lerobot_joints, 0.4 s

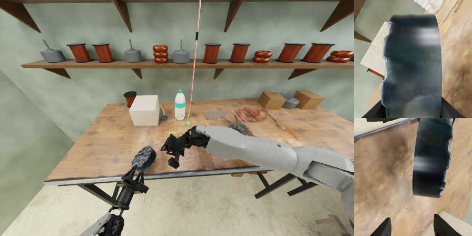R joints -61 -38 78 115 23 7 48, 467 122 157, 12 70 -70, 10 70 71, 39. L joints -41 51 -7 -130 -19 13 -25, 401 259 90, 98 -18 -4, -14 -55 -82, 44. Torso joints -100. Base. Camera 155 62 638, 77 0 -64, 0 -100 0
{"right_j1.pos": -61.4, "right_j2.pos": -37.6, "right_j3.pos": 77.7, "right_j4.pos": 114.6, "right_j5.pos": 23.2, "right_j6.pos": 7.0, "right_j7.pos": 48.4, "right_grip.pos": 44, "left_j1.pos": -41.1, "left_j2.pos": 50.7, "left_j3.pos": -7.1, "left_j4.pos": -130.3, "left_j5.pos": -18.5, "left_j6.pos": 12.6, "left_j7.pos": -24.6, "left_grip.pos": 49, "t1.pos": -100.0, "forward.pos": 0.0, "left.pos": 0.0, "turn_left.pos": 0.0}

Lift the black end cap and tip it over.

{"right_j1.pos": -55.8, "right_j2.pos": -40.7, "right_j3.pos": 76.1, "right_j4.pos": 115.0, "right_j5.pos": 27.4, "right_j6.pos": 9.7, "right_j7.pos": 34.3, "right_grip.pos": 44, "left_j1.pos": -40.8, "left_j2.pos": 43.2, "left_j3.pos": -2.3, "left_j4.pos": -132.7, "left_j5.pos": 8.8, "left_j6.pos": 3.0, "left_j7.pos": -18.9, "left_grip.pos": 0, "t1.pos": -100.0, "forward.pos": 0.0, "left.pos": 0.0, "turn_left.pos": 0.0}
